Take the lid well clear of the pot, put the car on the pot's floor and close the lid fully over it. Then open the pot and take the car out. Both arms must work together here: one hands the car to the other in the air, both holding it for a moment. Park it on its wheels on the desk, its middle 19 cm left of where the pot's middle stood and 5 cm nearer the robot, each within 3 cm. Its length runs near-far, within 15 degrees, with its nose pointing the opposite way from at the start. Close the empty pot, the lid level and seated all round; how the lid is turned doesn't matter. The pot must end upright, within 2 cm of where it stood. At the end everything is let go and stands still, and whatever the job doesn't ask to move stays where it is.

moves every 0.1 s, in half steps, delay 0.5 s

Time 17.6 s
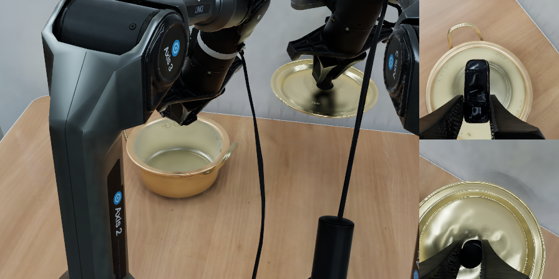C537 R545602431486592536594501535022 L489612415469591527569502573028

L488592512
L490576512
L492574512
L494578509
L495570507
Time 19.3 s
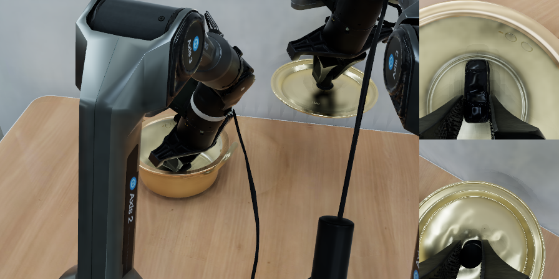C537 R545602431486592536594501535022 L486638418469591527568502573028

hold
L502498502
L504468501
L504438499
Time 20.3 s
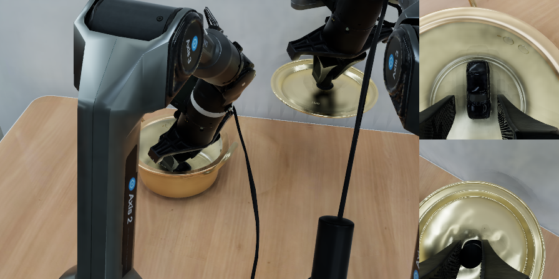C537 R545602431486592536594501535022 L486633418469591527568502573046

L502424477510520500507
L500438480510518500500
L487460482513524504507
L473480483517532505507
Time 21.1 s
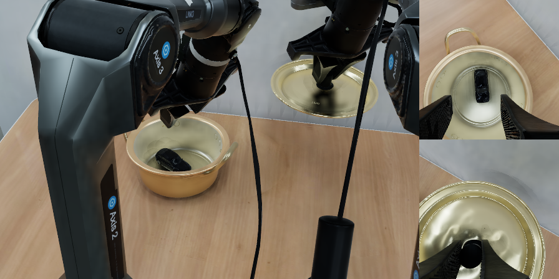C537 R545602431486592536594501535022 L487611415471589534574498568055

L457476497535540514500
L457478496533540516500
R470500493 L454480494534538518500
R441500488500496500490 L452484492532538521500
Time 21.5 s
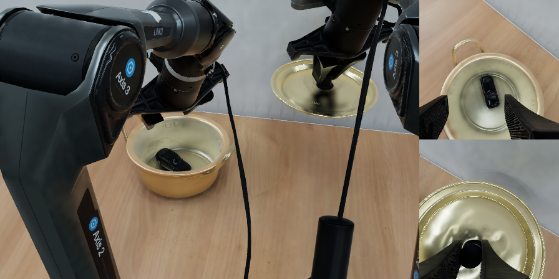C537 R545602431486592536594501535022 L480610413478583551586492550060

R447500487 L469486495523528514500
R434496485502492500490 L475486496521524515500
R428490484504492499490 L475486496521522515500
R420490484504494499490 L468488493523520514500
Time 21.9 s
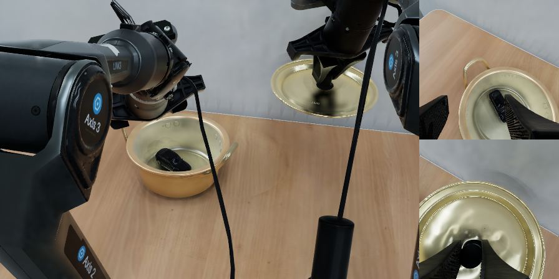C537 R545602431486592536594501535022 L472608412484571568595492530060

R439490488504494499490 L479488494517516513500
R437492487504494499490 L477486494517518515500
R432492486504494499490 L470486493519518517500
R422492483504494497490 L462486491522520519500
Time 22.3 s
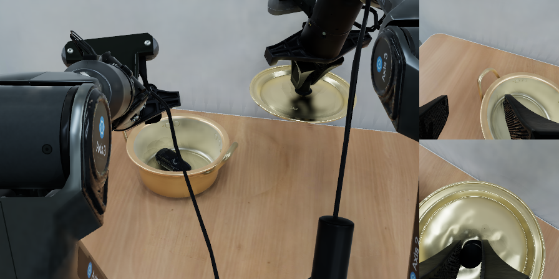C537 R534604429484593533592502539022 L465607411489562578599497517060

R438492485504494499490 L477488494517516515500
R437492487504494499490 L475490494517518513500
R431492488504494499490 L466494492517518515500
R420490486504492499490 L456496490519520517500
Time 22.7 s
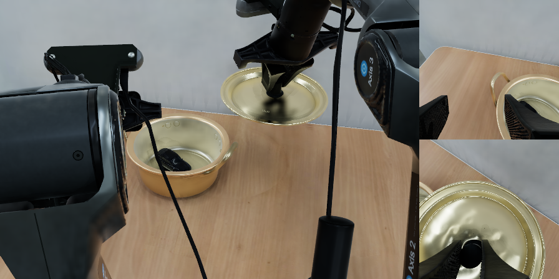C537 R523604427482593533591502542022 L458607410491554583600504509060

R435494491504494499490 L472498493514518512500
R435500489502494498490 L476496492514516510500
R430502486502494498490 L474498492516516507500
R422502483502492498490 L468498491518518507500
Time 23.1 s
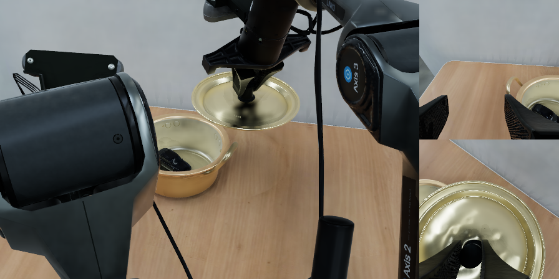C537 R511603424481593532589502546022 L451604409493545589599511502060

R441502486502494498490 L479496496513514506500
R450526491500494498490 L494490499509510505500
R457548496 L503490504507506503500
R469542499 L503492504
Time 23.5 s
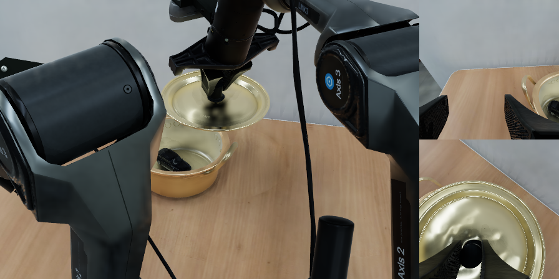C537 R499603422480592533587502549022 L444604408497537593598517496060

R482552503 L503494504
R491562506 L502494502
R493546505 L500494502
R495542507 L500496502
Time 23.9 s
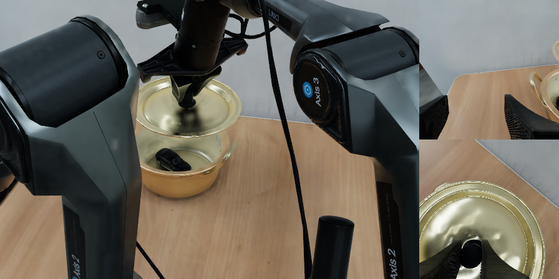C537 R489607420479593531585502552022 L441605407502533594598520491060

R495538505
R497526505
R498518502
R498510500
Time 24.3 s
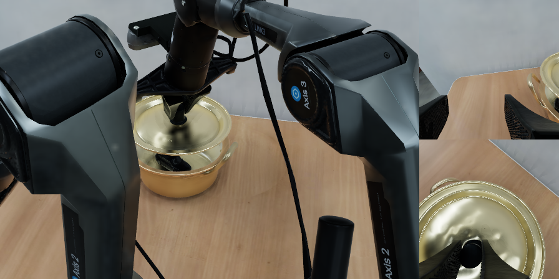C537 R487614420479593531585502552022 L442604407503532595597521490060

R498506500
R498504500
R500504500
R498504498502498498534
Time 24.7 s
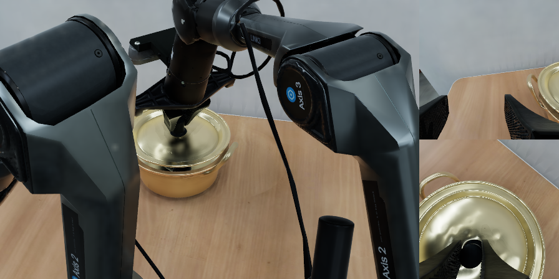C537 R487619421479593531585502552022 L442604407503532595597521490060

R498502498502498500534
R500500500500500500526
R500500498500500500507
hold
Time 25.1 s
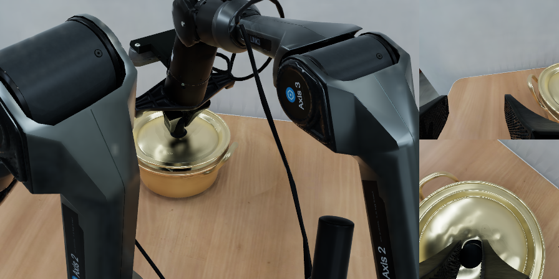C537 R487619421479593532585501552025 L442604407503531595597521490060

hold
hold
R503486495
R505476491
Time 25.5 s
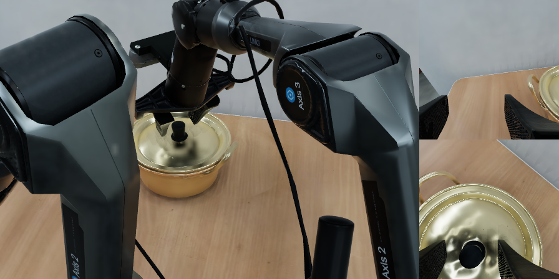C537 R487619421479592532585501552054 L442604407503531595597521490060

R506470489
R506474491
R505476493
R505478493
R505474493
R505470493
R503470493
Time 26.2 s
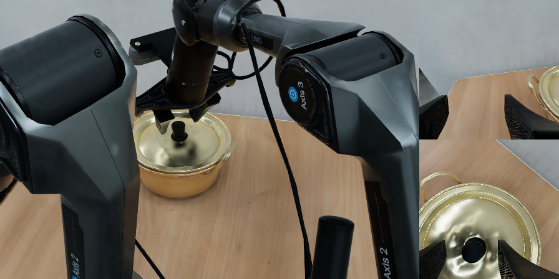C537 R487617420479592532585501552054 L442604407503531595597521490060

R503472495
R502478498
R502484500
R500486500
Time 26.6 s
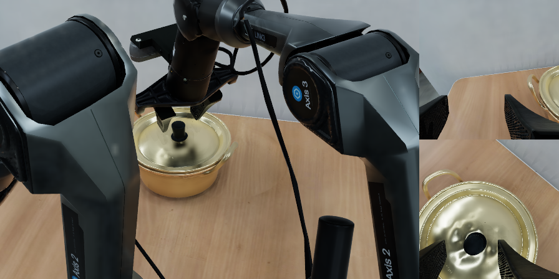C537 R488615419480593532585501552054 L442604407503531595597521490060

R500488500
R500488500
R500490500
R500492500
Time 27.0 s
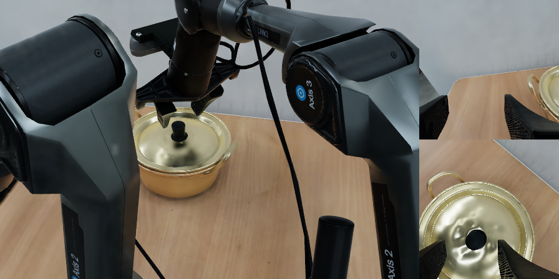C537 R488613419480593532585501552054 L442604407503531595597521490060

R500496500
hold
hold
hold
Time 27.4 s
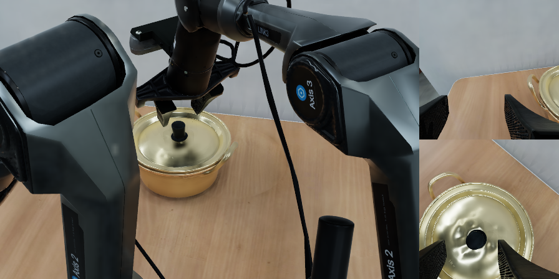C537 R488612419480593532585501553054 L442604407503531595597521490060

R495522509500500500493
R491544518500500500493
R491554518500500500492
R494560513
R497546507
R498532502
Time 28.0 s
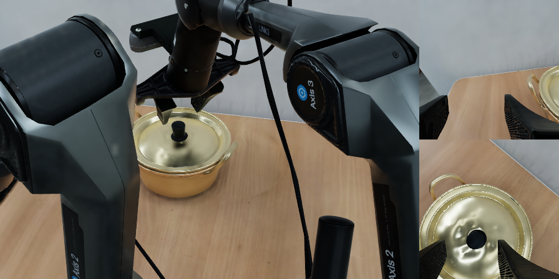C537 R488611419479592532585501552051 L442604407503531595597521490060

R498522502
R498520502
R500520502
R500520500
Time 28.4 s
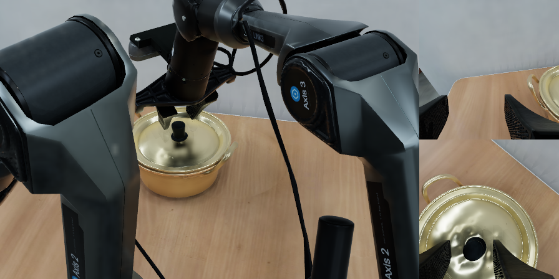C537 R487617421479592533585501552044 L442604407503531595597521490060

R500518500
R500512500
R500506500500500500460
R498502500500500500460
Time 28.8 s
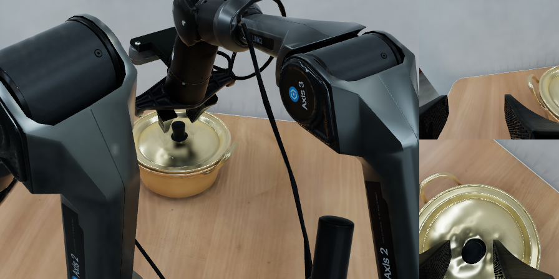C537 R487618421479592533585501552044 L442604407503531595597521490060

R500500500500500500471
R500498500500500500478
R500498500500500500479
R500498500500500500479
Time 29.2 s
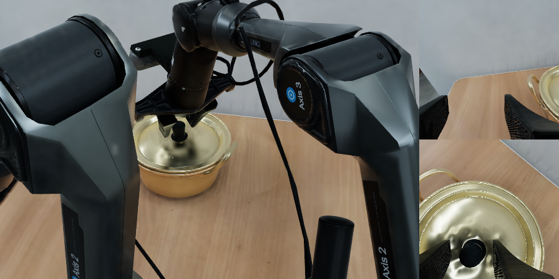C537 R487620421480592532585501552029 L442604407503531595597521490060

R502474498
R501448496
R513412494
R523382492
R551400499502504502490
R574432507502508502490
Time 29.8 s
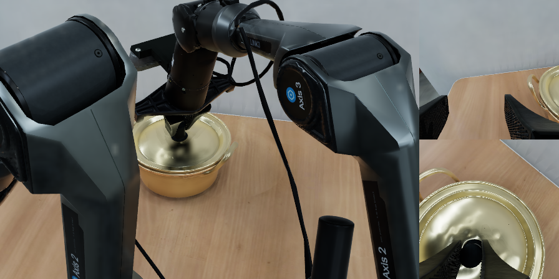C537 R487620421480592532585501552022 L442604407503531595597521490060

R588462513500510502490
R592480514500508500490
R592486512500508500490
R589488511500508502490
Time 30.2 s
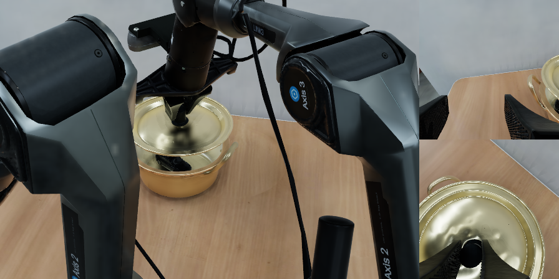C537 R489607420480593532585500552022 L442604407503531595597521490060

R588486513501508504490
R586484515503508504490
R584482518505508503490
R586482517504508501490
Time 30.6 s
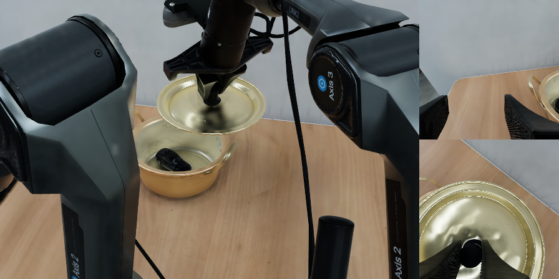C537 R504604423483593533588500547022 L442604407503531595597521490060

R586482517504508501490
R586484515505508503490
R582496514505506503490
R580510514502506502490
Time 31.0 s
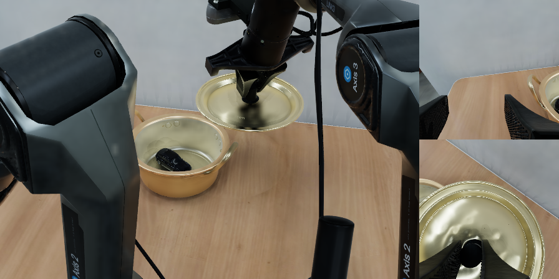C537 R519605426484593532590501543022 L442604407503531595597521490060

R576518515502506502490
R555540513502504502490
R538564509502504502490
R526576508
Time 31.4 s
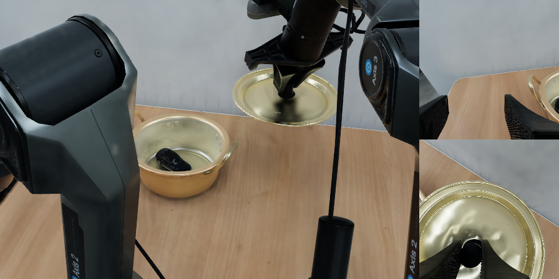C537 R533605429485593534592501538022 L442604407503531595597521490060

R516580507
R509572506
R505560507
R503548506
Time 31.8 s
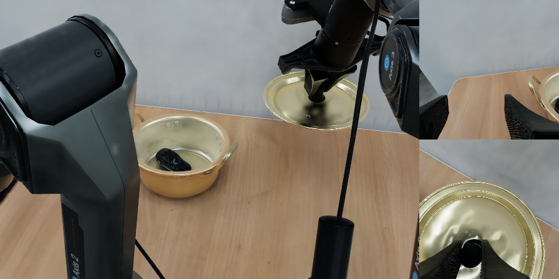C537 R544613430487593535594500535022 L442604407503531595597521490060

R503530506
R503524506
R503522506
R503520504
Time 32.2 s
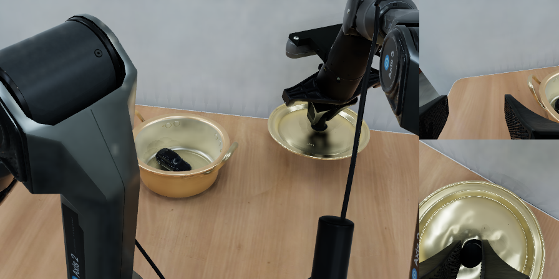C537 R545624430486593534594501535022 L442604407503531595597521490060

R502518502
R502516502
R503516504
R503516504
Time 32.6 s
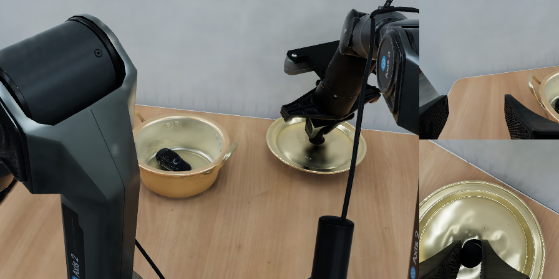C537 R545630430486593535594501535022 L442604407503531595597521490060

R503512504
R502506502
hold
R504498501
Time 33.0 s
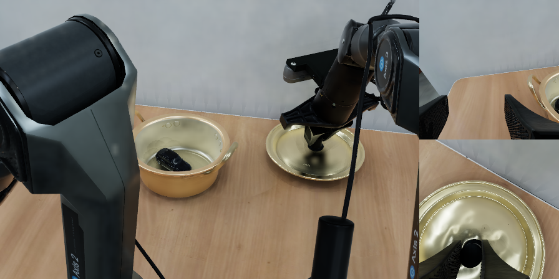C537 R545633430486593535594501535022 L442604407503531595597521490060

R504498501
R502498502
R502498502
hold
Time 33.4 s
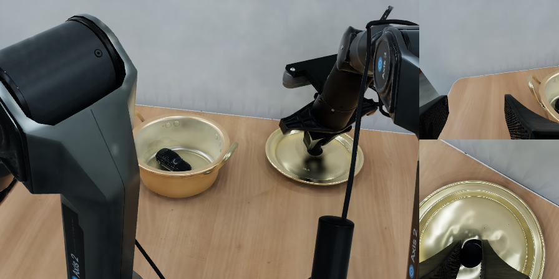C537 R545635430486593535594501535022 L442604407503531595597521490060

hold
hold
hold
R500498500500500500529
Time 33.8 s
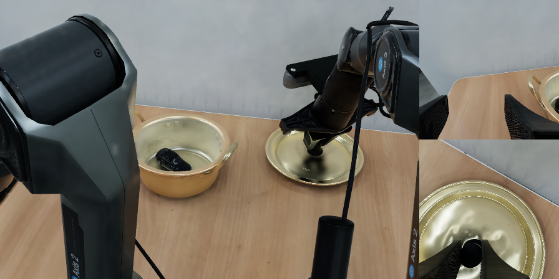C537 R545635430486592535594501535022 L442604407503531595597521490060

R500498500500500500529
R500498500500500500522
hold
hold
hold
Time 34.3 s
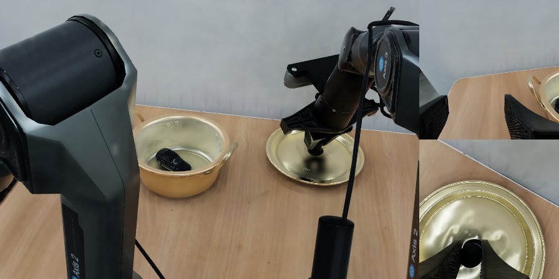C537 R545635430486592535594501535028 L442604407503531595597521490060

hold
R496464499500498500500
R491430497500494500500
R473398495500484500500
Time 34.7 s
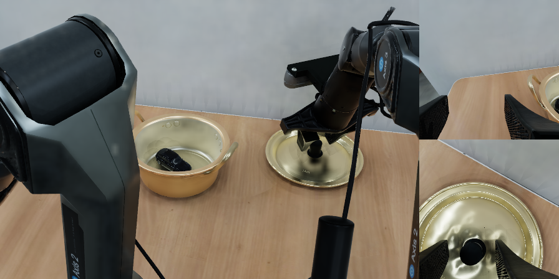C537 R545635430486592535594501535049 L442604407503531595597521490060

R454380490500472498500
R434408483498468498500
R419442476495468497500
R414468475495472497500
R414486475495474497500
R413490477497476496500
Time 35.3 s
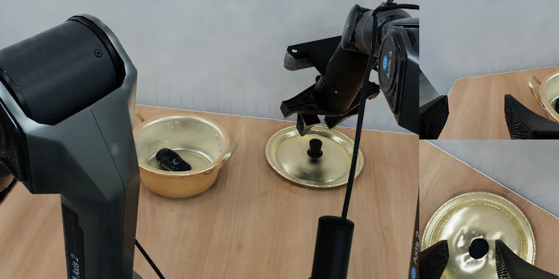C537 R543622431483592535592502540049 L442604407503531595597521490060

R413494479497478496500
R440496484499484496500
R440500484497486496500
R432504484497486496500
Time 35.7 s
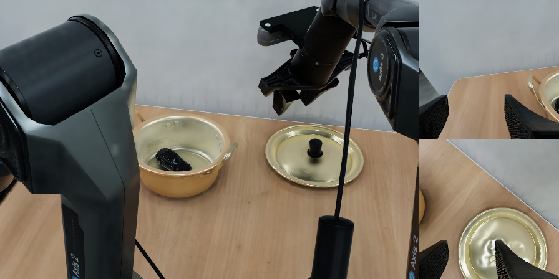C537 R529614428478593531584503554049 L442604407503531595597521490060

R420506482497484496500
R440508484496486499500
R440516484496488499500
R438520485495490497500
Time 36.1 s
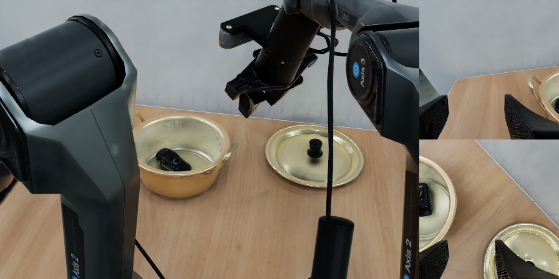C537 R517613425475593528577501563049 L442604407503531595597521490060

R432520484495492497500
R436518485498492498500
R449518489
R460518493
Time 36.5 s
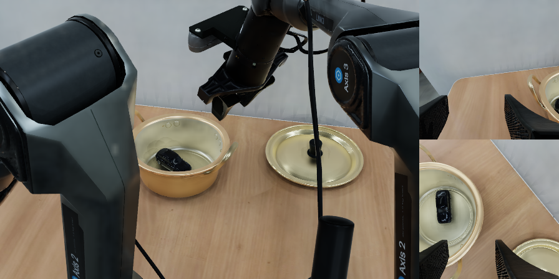C537 R506613423474593526572501569049 L442604407503531595597521490060

R469516497
R473514499
R476512500
R478512500
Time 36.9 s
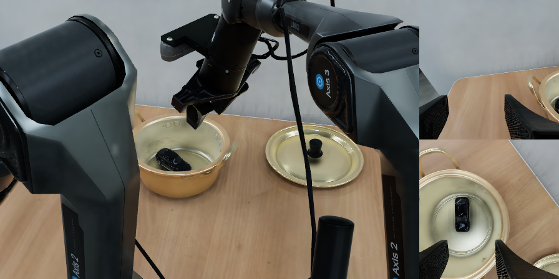C537 R495616420472593523568502573049 L442604407503531595597521490060

R478512500
R480512500
R480510502500498498500
R486508500
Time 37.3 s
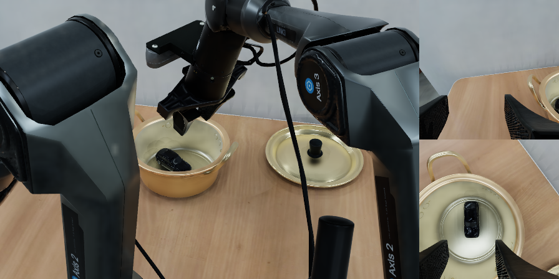C537 R491617419473593523569502573049 L442604407503531595597521490060

R492506501
R496506499
R496506501
R496506499
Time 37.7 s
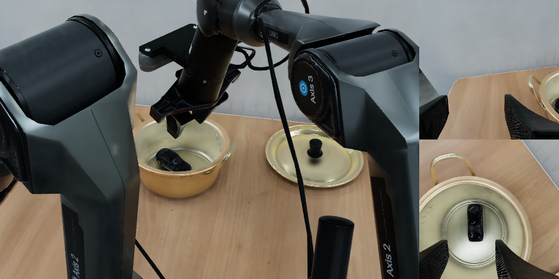C537 R489619419473593523569502572049 L442604407503531595597521490060

R498506498
R500504498
hold
hold
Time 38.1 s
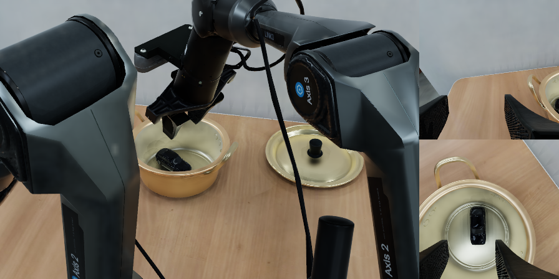C537 R488619419472593523568502573049 L442604407503531595597521490060

hold
R494530503497498496500
R489558508495494493500
R491552508495494495500
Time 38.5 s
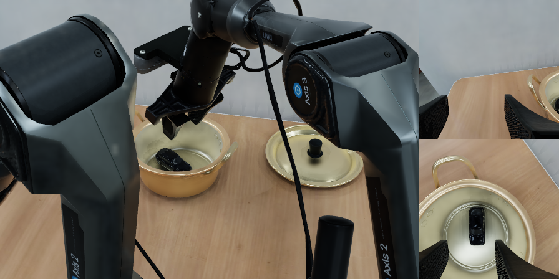C537 R488619419473594523568502573049 L442604407503531595597521490060

R493560507497496496500
R494566509502496498500
R494562509
R499560504
R500550502
R500530502
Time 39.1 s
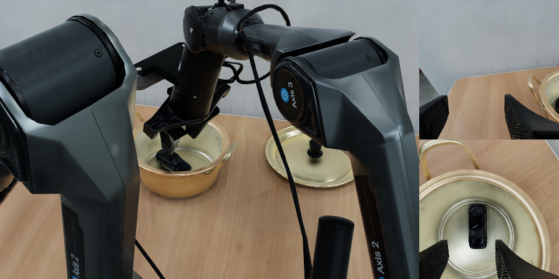C537 R487628419476595518567503574049 L442604407503531595597521490060

R498516502
R500508500
R500504500
R500504500
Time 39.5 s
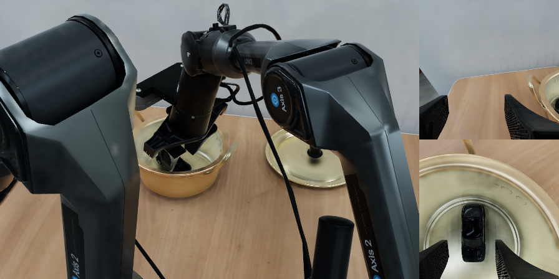C537 R487638420477596519567501575049 L442604407503531595597521490060

hold
hold
hold
R500502500498500500460
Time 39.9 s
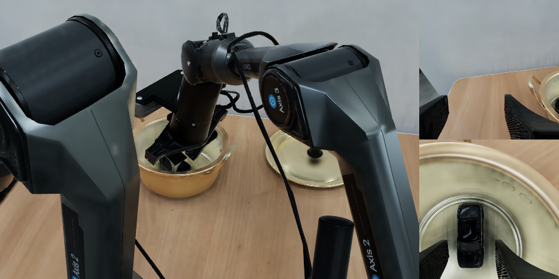C537 R487640421477595519566501575049 L442604407503531595597521490060

R498500500498500500460
R498500500498500500465
R498500500500500500472
R500500498500500500472
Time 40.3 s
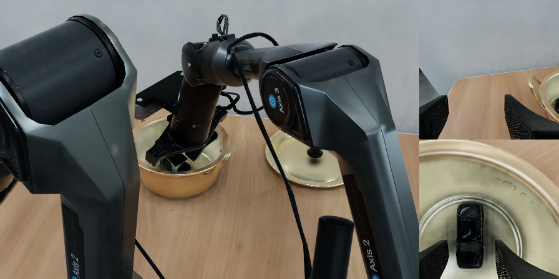C537 R487640421477595520566501575049 L442604407503531595597521490060

R500500498498500500472
R502470498
R502440498
R500438500
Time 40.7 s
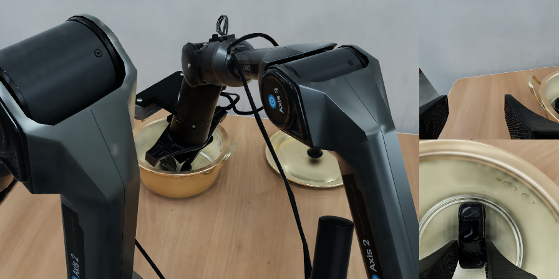C537 R486640421477595519566501575029 L442604407503531595597521490060

R504420499505500503490
R506408499507500505490
R509400496507502505490
R521398494509498505490 L522496508500508502500
R535400490511494504490 L543494515501518504500
